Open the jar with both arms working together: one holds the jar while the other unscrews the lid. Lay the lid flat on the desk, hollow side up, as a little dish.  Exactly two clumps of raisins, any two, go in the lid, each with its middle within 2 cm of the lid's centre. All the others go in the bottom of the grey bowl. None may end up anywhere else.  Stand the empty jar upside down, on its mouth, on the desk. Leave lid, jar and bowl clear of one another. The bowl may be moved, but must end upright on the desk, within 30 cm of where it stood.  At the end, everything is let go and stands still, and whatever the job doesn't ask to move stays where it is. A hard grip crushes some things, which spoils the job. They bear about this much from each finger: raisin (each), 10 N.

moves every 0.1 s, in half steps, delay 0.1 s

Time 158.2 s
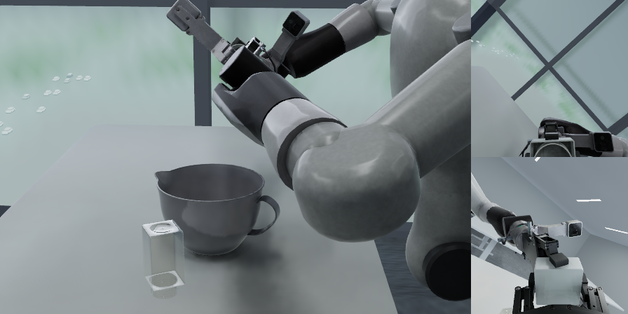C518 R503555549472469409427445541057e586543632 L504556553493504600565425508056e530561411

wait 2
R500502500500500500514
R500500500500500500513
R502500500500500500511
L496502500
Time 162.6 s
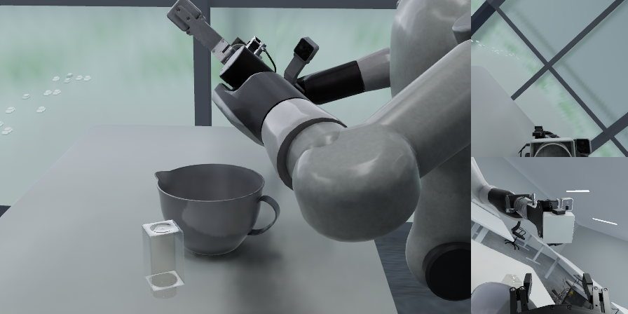C518 R508572572463469413432445548068e605569624 L504556553493504600565424508056e530561411

R498504506
R498502504
Re506514492
Re506514492
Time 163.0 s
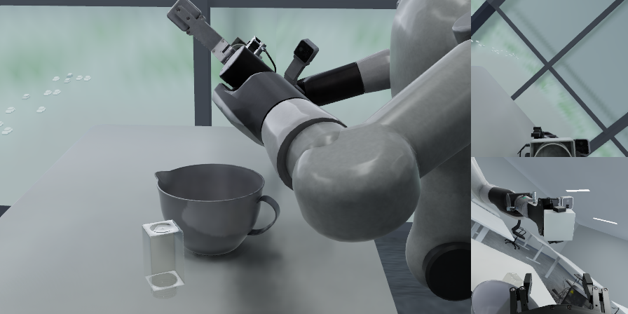C518 R508573572463469412431446548068e605570624 L504556553493504600565424508056e530561411

hold
hold
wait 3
L503516476484502507490
L506534454469504512490
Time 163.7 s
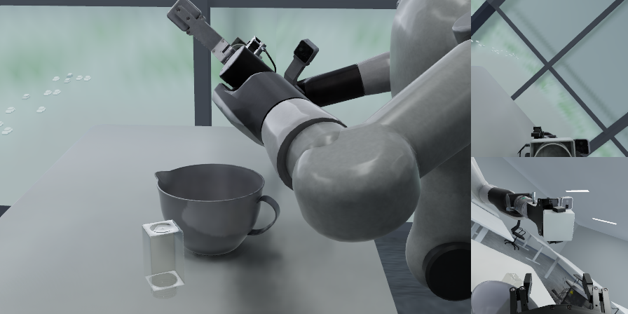C518 R507573573463469413432446549068e605571623 L504557552494507600566425509056e530560410

L503536442465504516490
L503536442467504516490
L503538442467504514490
L503540444465504514490
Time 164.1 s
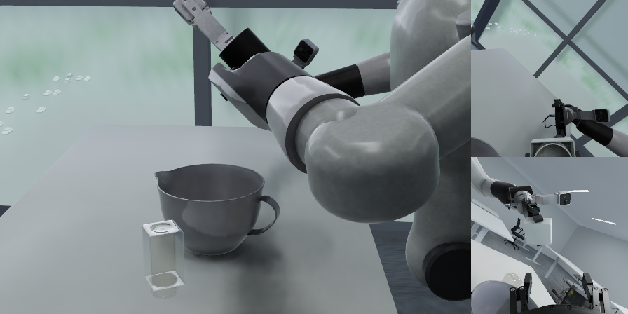C518 R507573573463469413432446549068e605571623 L505565541495531595573436524056e532552404

L503540444465504514490
L505540444465506514490
L505542444467506514490
L505544446467504514490
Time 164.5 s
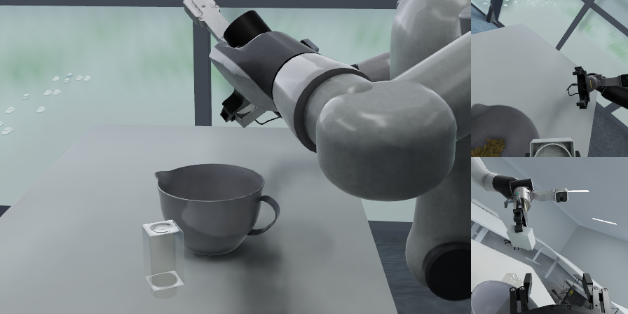C518 R507573573463469413432446549068e605571623 L506575529495554584580452536056e534545400

L502528466480502509490
L504526468482504509490
L506544454471504512490
L504532466478502507490
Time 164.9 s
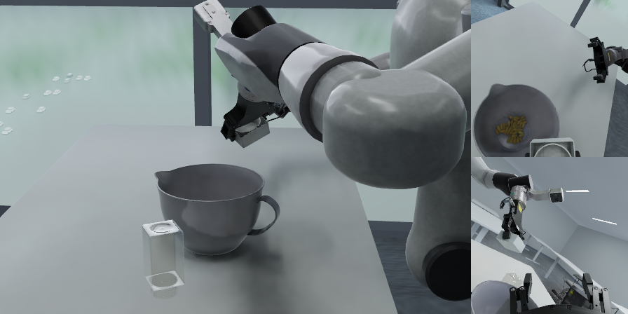C518 R507573573463469413432446549068e605571623 L506583520491569572584466542056e535542398

L506534470482504507490
L504550460474504509490
L506546464478504507490
L506548472482504507490e498484500
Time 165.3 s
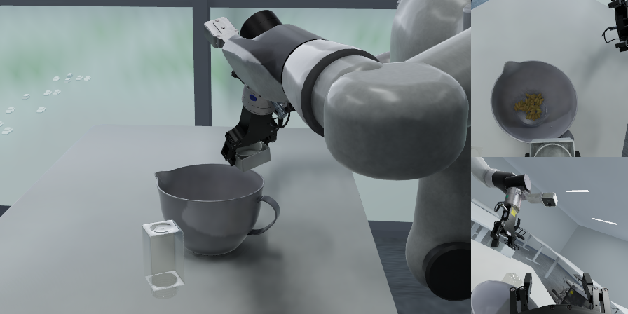C518 R507573573463469413432446549068e605571623 L507592512488579560587479545056e535540398

L506560470480502507490e498484502
L504564466478502509490
L505538482488502505490
L509542485490504503490
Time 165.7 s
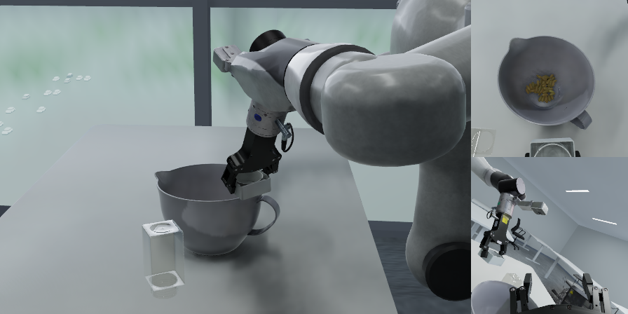C518 R507573573463469413432446549068e605571623 L507602506484586549588490546056e534539398

L507560480486504505490
L511572475484502503490e491502511
L509546485490502501490e492492508
L503544490494502502490
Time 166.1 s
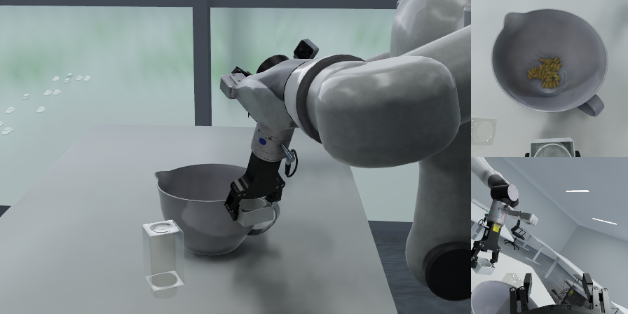C518 R507573573463469413432446549068e605571623 L508614502483589542589497545056e533540399

L499560490494500502490
L509560489494500498490
L506560496
L504568500
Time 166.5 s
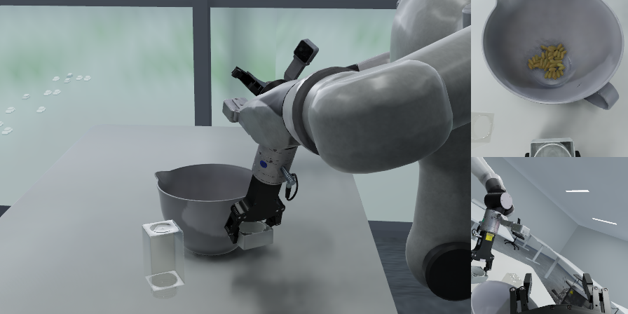C518 R507573573463469413432446549068e605571623 L507624500481590538590500544056e532543401

L508550500
L508550500
L502562500
L508550498
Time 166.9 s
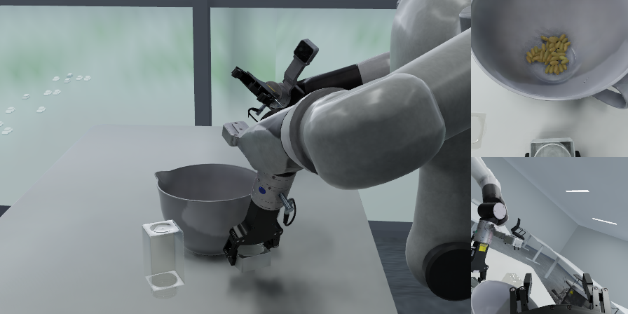C518 R507573573463469413432446549068e605571623 L507635500480590538590501544056e531548403

L508534500
L504530502
L506526500
L504516500
